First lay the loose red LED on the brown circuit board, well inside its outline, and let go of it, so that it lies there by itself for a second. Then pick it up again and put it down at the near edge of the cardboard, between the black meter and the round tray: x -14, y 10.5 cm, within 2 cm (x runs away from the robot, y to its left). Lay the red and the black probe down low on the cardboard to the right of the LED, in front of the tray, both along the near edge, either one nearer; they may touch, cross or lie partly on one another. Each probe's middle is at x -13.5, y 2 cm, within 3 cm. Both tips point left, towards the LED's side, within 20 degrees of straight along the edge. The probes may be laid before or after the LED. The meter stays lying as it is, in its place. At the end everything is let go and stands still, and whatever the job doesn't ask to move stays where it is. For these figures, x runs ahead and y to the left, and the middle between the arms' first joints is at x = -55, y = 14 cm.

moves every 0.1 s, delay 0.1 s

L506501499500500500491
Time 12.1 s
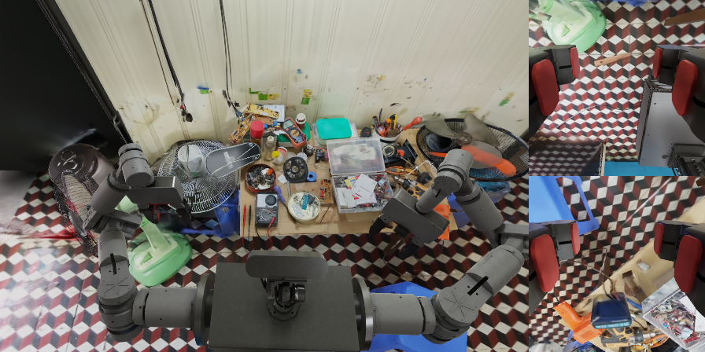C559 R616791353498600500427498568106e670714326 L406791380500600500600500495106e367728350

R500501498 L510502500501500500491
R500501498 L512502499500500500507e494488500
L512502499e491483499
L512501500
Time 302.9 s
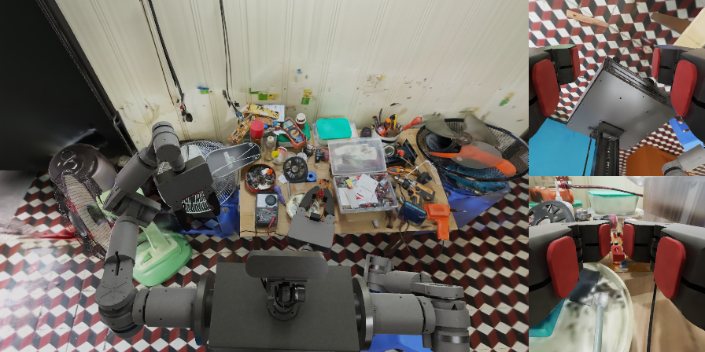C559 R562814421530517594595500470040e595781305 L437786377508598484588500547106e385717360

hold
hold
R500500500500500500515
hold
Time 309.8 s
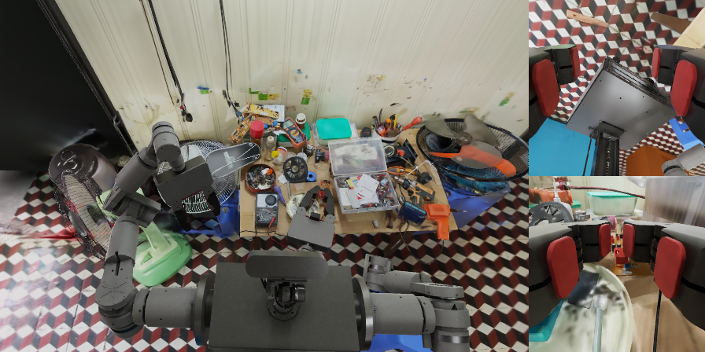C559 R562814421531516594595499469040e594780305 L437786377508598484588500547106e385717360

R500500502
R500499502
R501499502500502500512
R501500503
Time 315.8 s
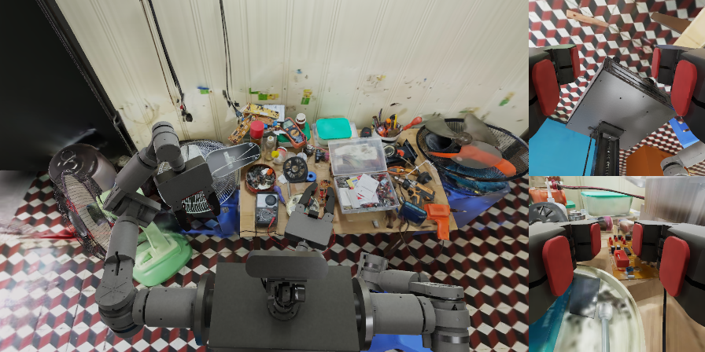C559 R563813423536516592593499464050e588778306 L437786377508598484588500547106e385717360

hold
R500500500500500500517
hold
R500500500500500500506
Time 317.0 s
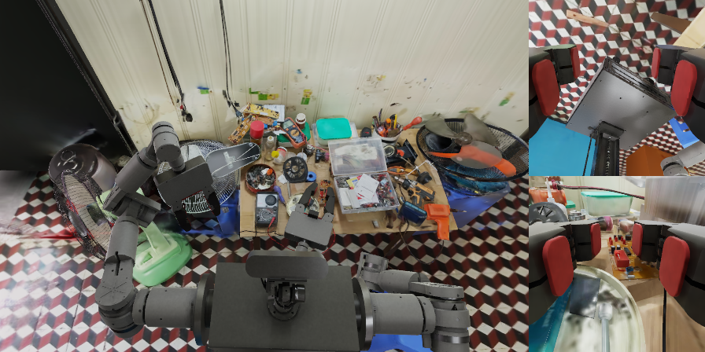C559 R563813423536516592593499464053e588778306 L437786377508598484588500547106e385717360

hold
R500500500500500500516
hold
hold
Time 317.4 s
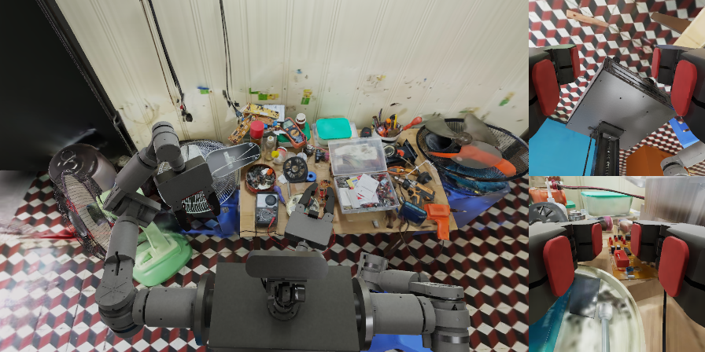C559 R563813423536516592593499464049e588778306 L437786377508598484588500547106e385717360

R500500500500500500516
hold
hold
R500500500500500500514
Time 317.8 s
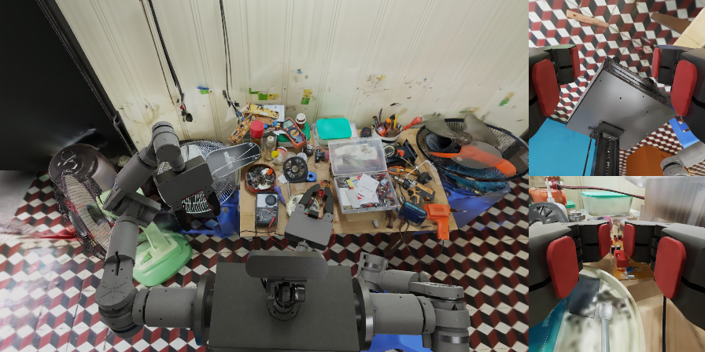C559 R563813423536516592593499464040e588778306 L437786377508598484588500547106e385717360

hold
R500501500
R500501500500500500468
R499501500500500500460
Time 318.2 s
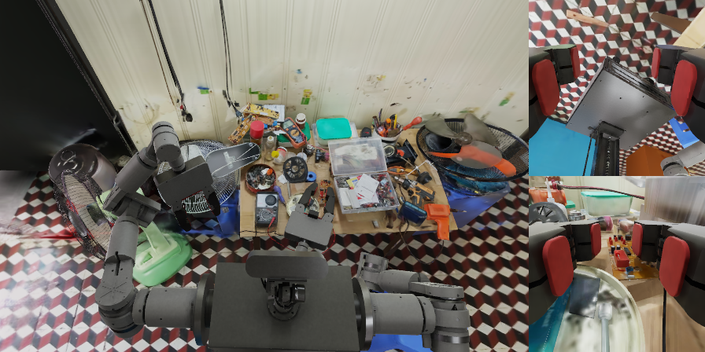C559 R563813423536516592593499464028e588778306 L437786377508598484588500547106e385717360

hold
hold
hold
hold
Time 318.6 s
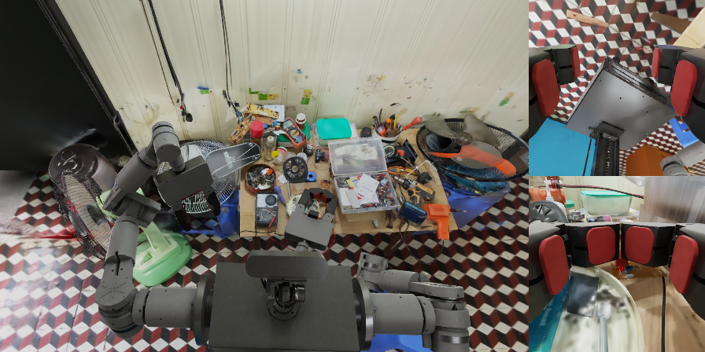C559 R563814423536516592593499464001e588778306 L437786377508598484588500547106e385717360

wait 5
R497493499
R493486497
R490485495497497502508
R488486492494495503508
R489490492493494503518
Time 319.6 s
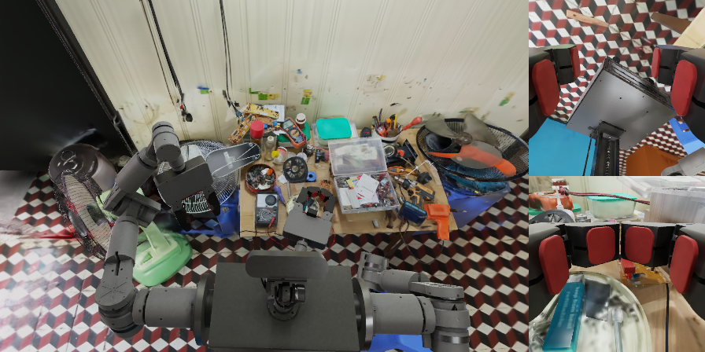C559 R559808422533519592594501466007e590779306 L437786377508598484588500547106e385717360

R491493492492493503511
R492494492492493503500
R494496494494495502500
R494498494494495502516
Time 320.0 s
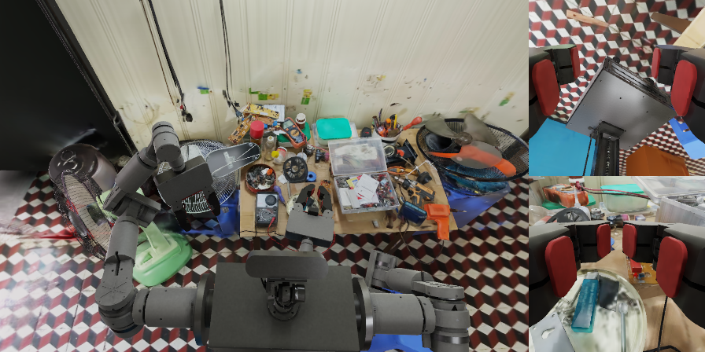C559 R555805419523530593597502476015e597780308 L437786377508598484588500547106e385717360

R492497494494495502519
R494496495494495502500
R494497495495495503500
R496498496496496502505
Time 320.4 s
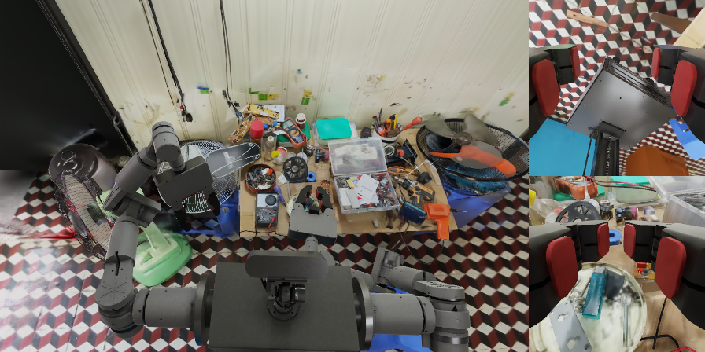C559 R552803416515539591598504482019e601779310 L437786377508598484588500547106e385717360

R496500496493494502540
R495502497490492504528
R497503498492493504509e519490520
R497503498493494503531e520488522
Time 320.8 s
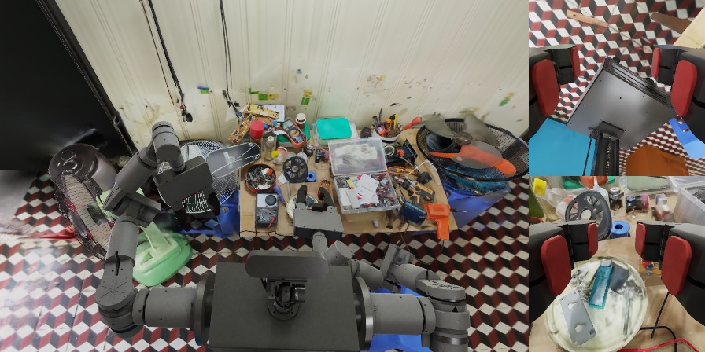C559 R550803415504549587599508491061e608778314 L437786377508598484588500547106e385717360

R498504499492494503528
R498503499492494503508
R498503499494495502508
R499502500496496502519
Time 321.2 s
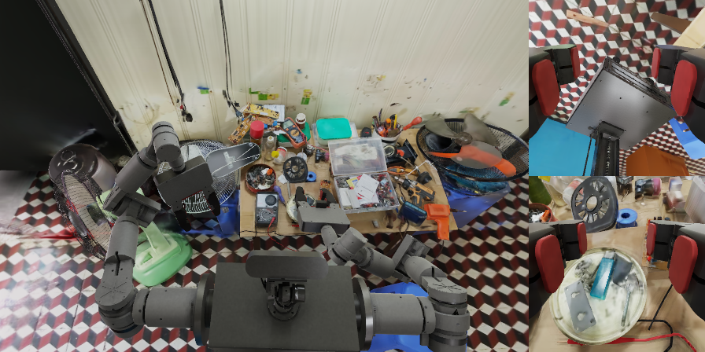C559 R550805415496557582599511497091e615773321 L437786377508598484588500547106e385717360

R500503500496496502530e523474526
R499502500497497501505
R499502500497497501500
R499502500497498501500e513487509
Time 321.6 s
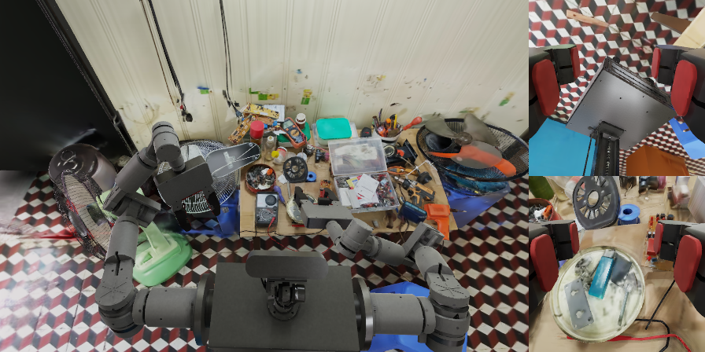C559 R549806415490562578599514502106e624764330 L437786377508598484588500547106e385717360

R500502500498498501500
R499502499
R500502500
R500502500e505490508
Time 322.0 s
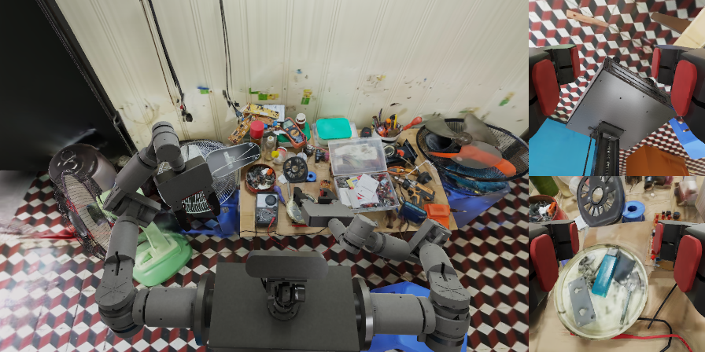C559 R549806415487563577599516504106e628760333 L437786377508598484588500547106e385717360

R500502500e505487509
R500502500
R500503500
R500502500
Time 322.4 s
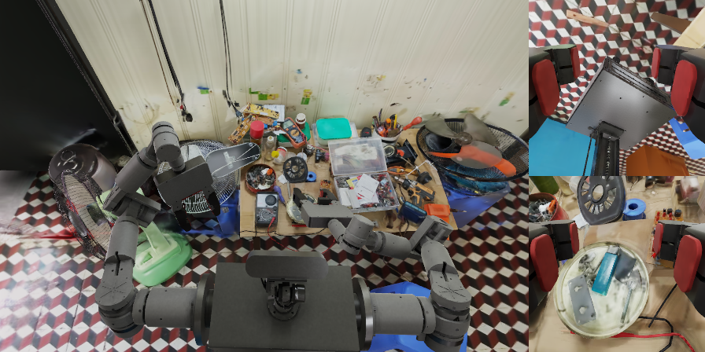C559 R548807415486563576599516504106e629758335 L437786377508598484588500547106e385717360

R500502500e503490507
R500502500e504488508
hold
hold
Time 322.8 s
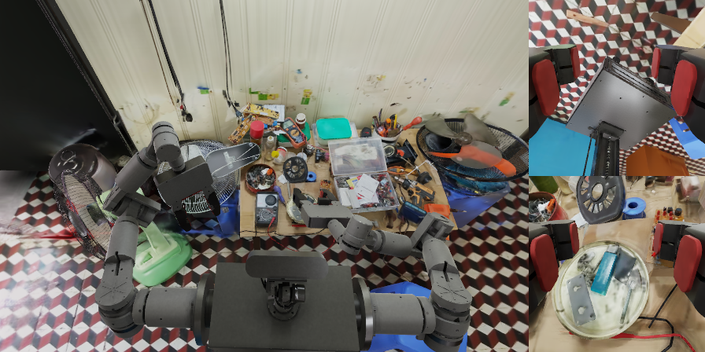C559 R548808415486563576599516504106e630755336 L437786377508598484588500547106e385717360

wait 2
R499501499
R498501499
R498502499
R499502499e501490507
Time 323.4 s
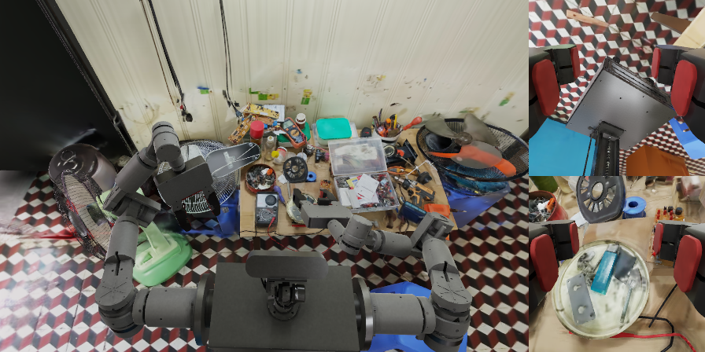C559 R548808415487563576599516504106e630755336 L437786377508598484588500547106e385717360

R499501498499500500500e501487509
R498499500
R498501500
R499502499
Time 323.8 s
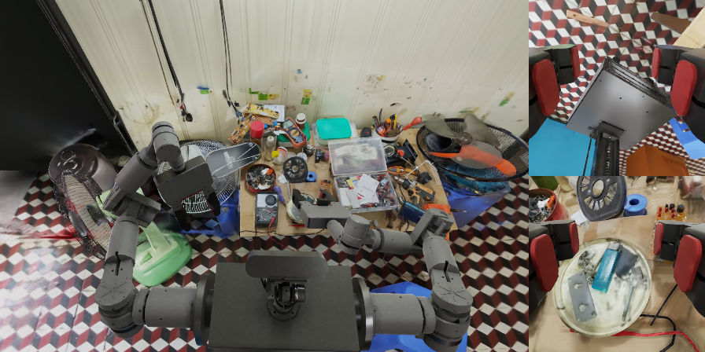C559 R548809414487564576599516504106e630752339 L437786377508598484588500547106e385717360

R499501498e500491506
R498501498e500488508
R498501499
R498501499
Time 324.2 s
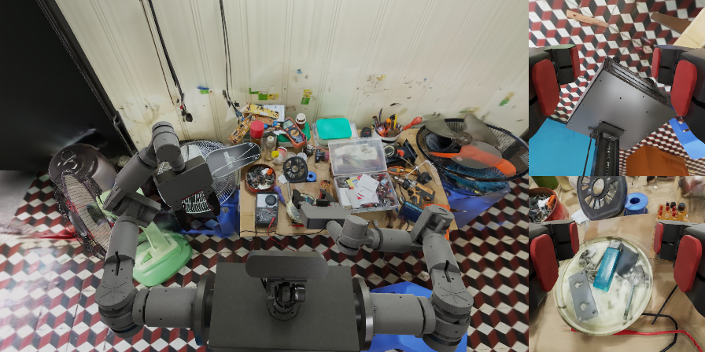C559 R547809414487564576599516504106e629750340 L437786377508598484588500547106e385717360

hold
Re501495503
Re501495503
hold
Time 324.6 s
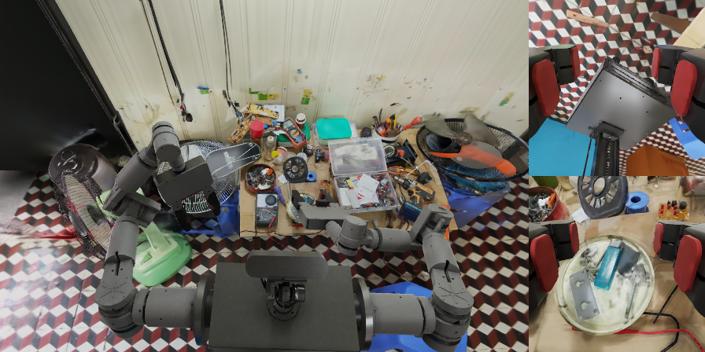C559 R547810414487564576599516504106e629749341 L437786377508598484588500547106e385717360

hold
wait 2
R500501501
R500502502
hold
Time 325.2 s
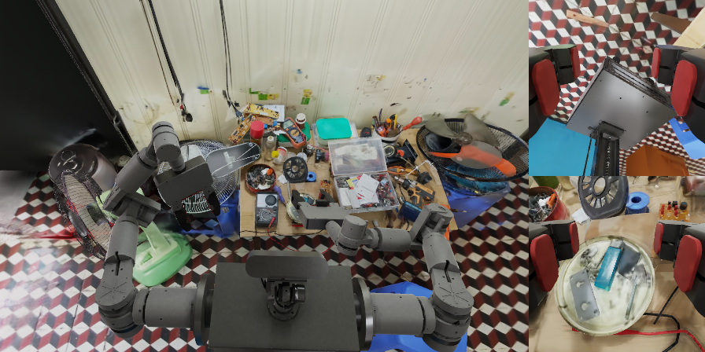C559 R547810414487564576599516504106e629748341 L437786377508598484588500547106e385717360

Re501490505
R500502501e501488507
R500502501
R499501501
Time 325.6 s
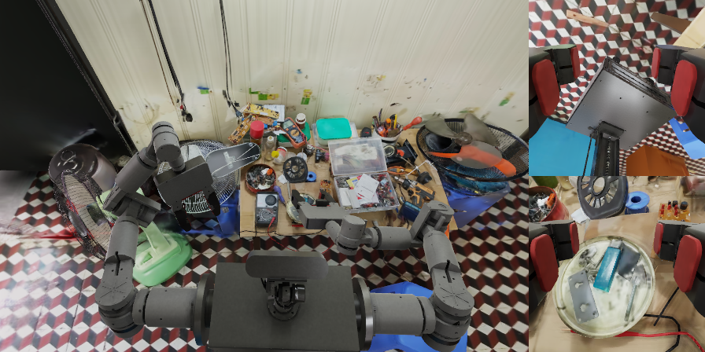C559 R547811414487564576599516504106e629746342 L437786377508598484588500547106e385717360

R500501501
R500502501
R500502501e501489505
R501502501e501487506
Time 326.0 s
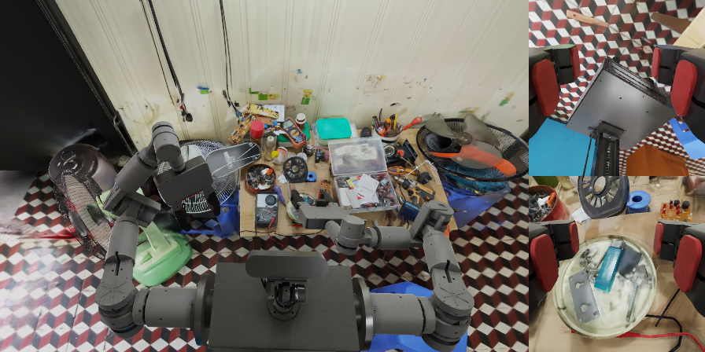C559 R547811414486564576599516504106e629746342 L437786377508598484588500547106e385717360

R501502502
R501502501
R500502501
R500502501
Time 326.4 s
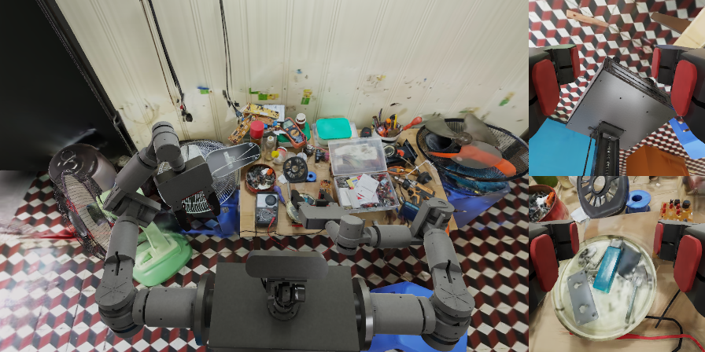C559 R546812415486564576599516504106e630743343 L437786377508598484588500547106e385717360

R500500500
hold
hold
hold
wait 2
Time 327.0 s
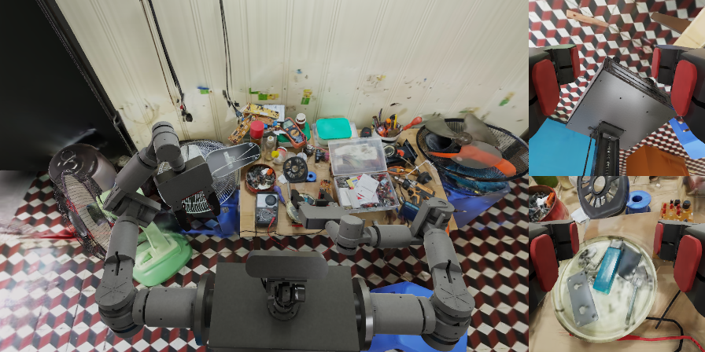C559 R546812415486563576599516504106e630743344 L437786377508598484588500547106e385717360

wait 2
R499500500
R498501499
R498501498
hold
R498500499e497491505
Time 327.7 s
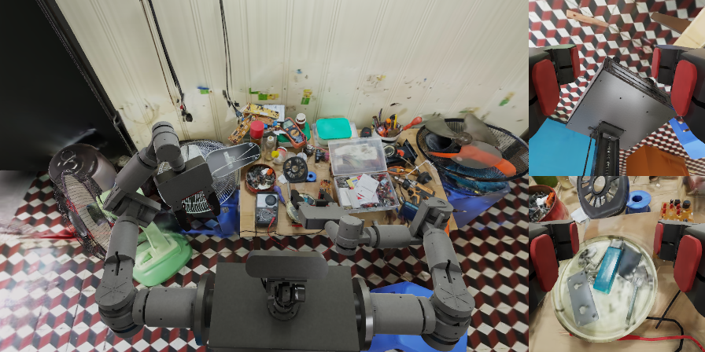C559 R546812415487563576599516504106e629743344 L437786377508598484588500547106e385717360

R497500499e496489506
R497500499
R498500500
R498500500
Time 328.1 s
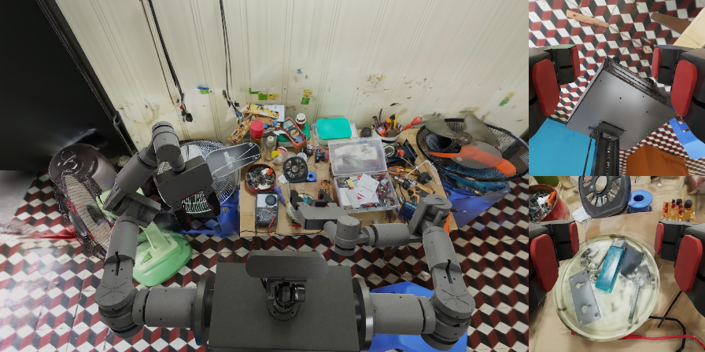C559 R545812415487563576599516504106e628741345 L437786377508598484588500547106e385717360

R497500499
R497500500e496492504
R497500500e496490505
R498499500
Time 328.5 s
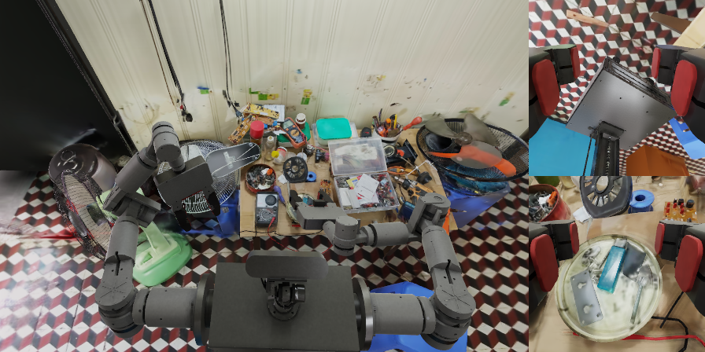C559 R545812415487563576599516504106e627739346 L437786377508598484588500547106e385717360

hold
hold
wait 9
R498500500
R497500500
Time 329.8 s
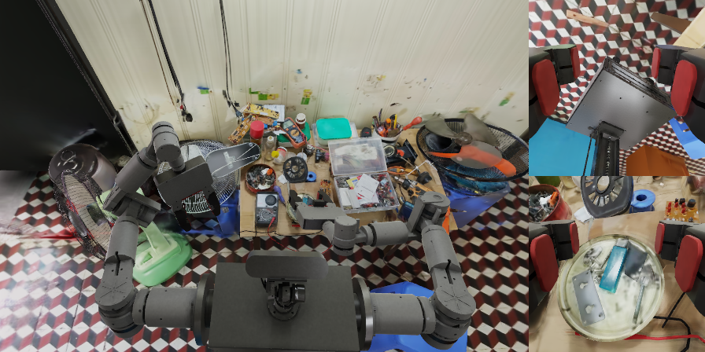C559 R544812415487563576599516504106e626738347 L437786377508598484588500547106e385717360

R496500500
R496501500
R496501501497500500500e496490504
R496500502495500500500e499485506
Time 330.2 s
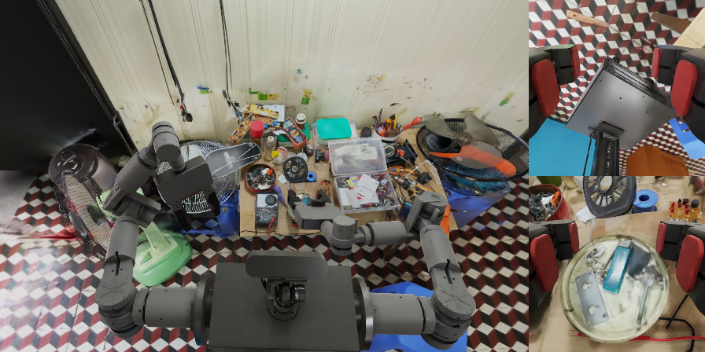C559 R543812415487564576599516504106e625738347 L437786377508598484588500547106e385717360

R497499502493500500500
R498500503491499500500
R498500504490499500500
R500500504491500499500
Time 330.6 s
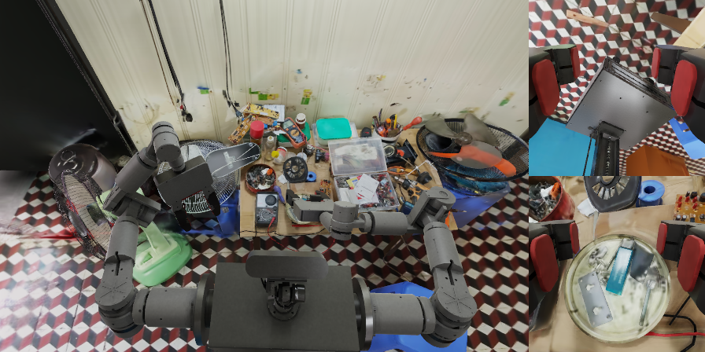C559 R541812416485572568599517503106e625732349 L437786377508598484588500547106e385717360

R500499503495500499500
R499500502495499500500
R500501503494499500500
R500501502494500500500
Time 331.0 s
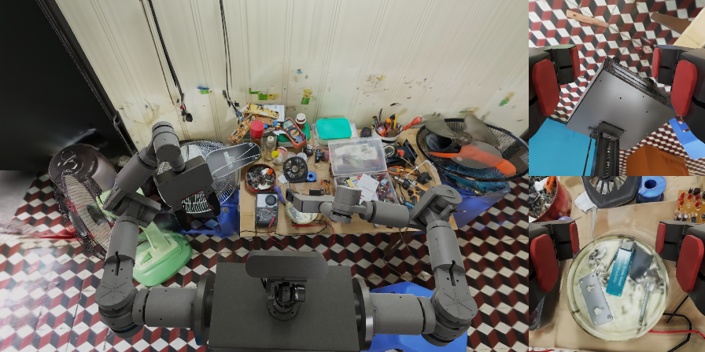C559 R541812417485578560599517502106e626729350 L437786377508598484588500547106e385717360

R499501502495499499500
R499501502495499499500
R500500502495499499500
R500500502496500500500
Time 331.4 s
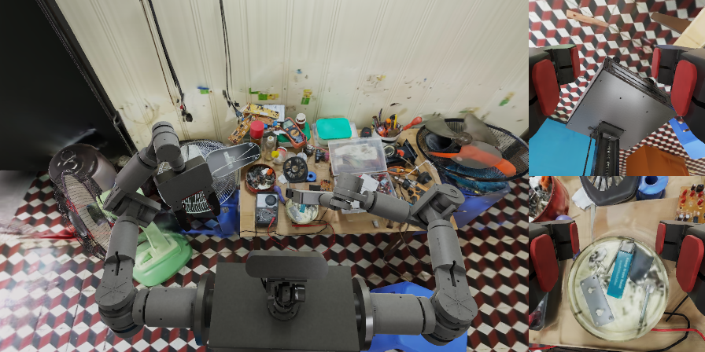C559 R541813418485583555599517501106e625727350 L437786377508598484588500547106e385717360

R499501502496499500500
R500501503496499499500
R500501502496499499500
R500501501496499499500
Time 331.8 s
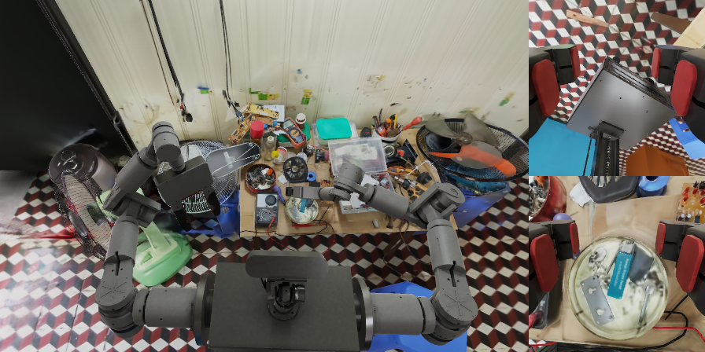C559 R541814419485586548599517500106e624726351 L437786377508598484588500547106e385717360

R500500502496500500500
R499500503495499500500
R500501503495499499500
R500500502496499499500
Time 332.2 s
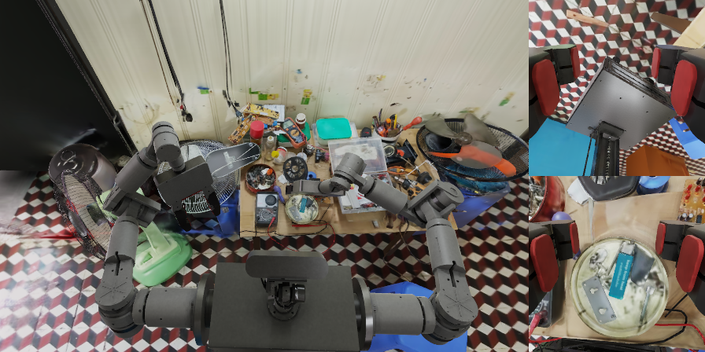C559 R541814420485589543599517499106e622724352 L437786377508598484588500547106e385717360

hold
hold
R500501500
hold
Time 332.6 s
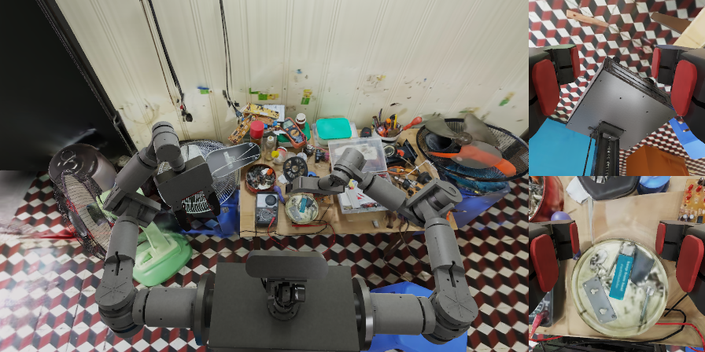C559 R541814420485591539599517498106e620724352 L437786377508598484588500547106e385717360

hold
hold
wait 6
R500495501500502500500
R501490502500504500500
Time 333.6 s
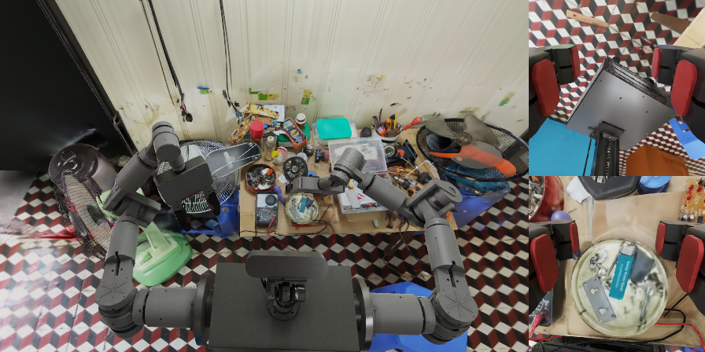C559 R541814420486591539599516499106e620723352 L437786377508598484588500547106e385717360

R503492503500510500500
R505494503500515500500
R504497502500512500500
R503499502500508500500
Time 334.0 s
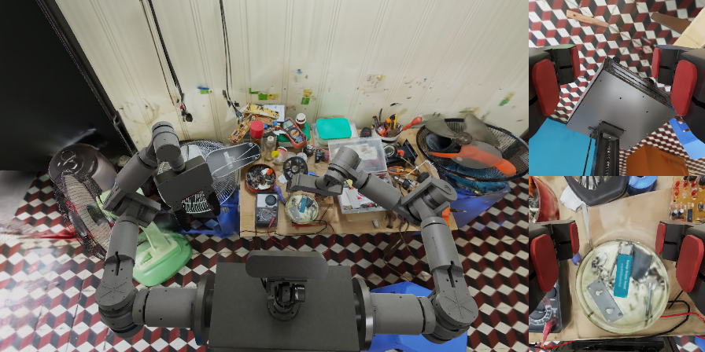C559 R542812420491591540597516484106e616722353 L437786377508598484588500547106e385717360

R502499501500506500500
R502499501500506500500
R502499502500506500500
R502500502500506500500
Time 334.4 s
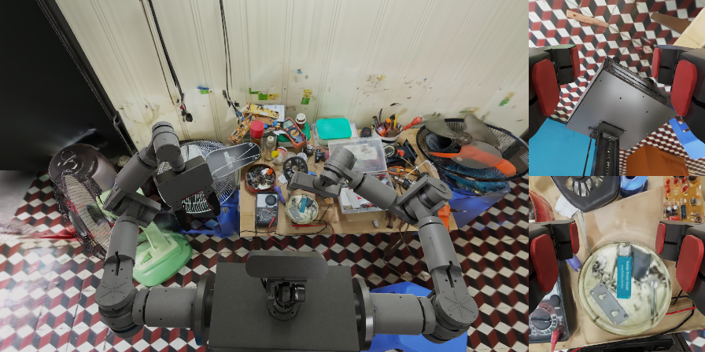C559 R543812421495591541596516476106e613721353 L437786377508598484588500547106e385717360

R501500501501504500500
hold
R501502500
R501502500500501500500
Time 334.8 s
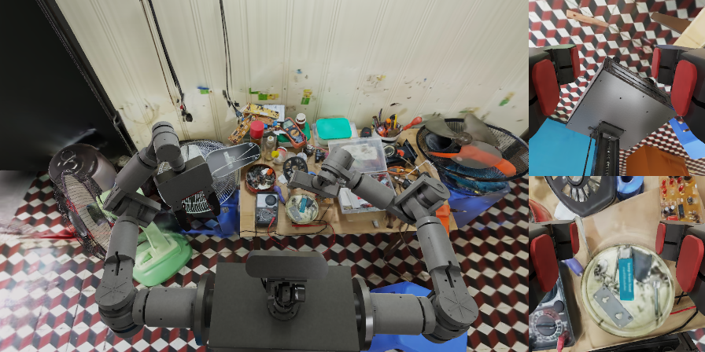C559 R543811422497591542594517470106e611721353 L437786377508598484588500547106e385717360

R500502501
R501502501500501500500
R500502500
hold
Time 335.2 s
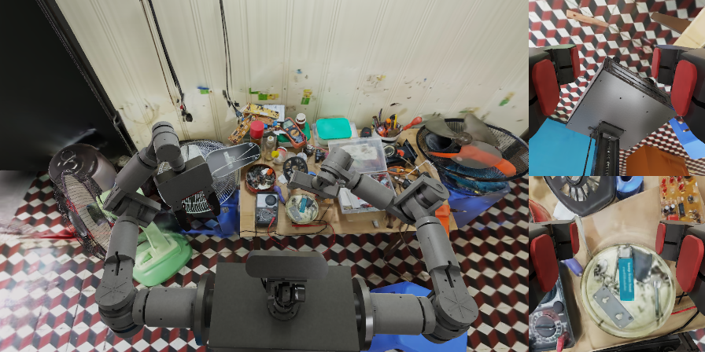C559 R543812421498591542594517470106e611722353 L437786377508598484588500547106e385717360

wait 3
R500501501
hold
R500501500500501500500
R500502501
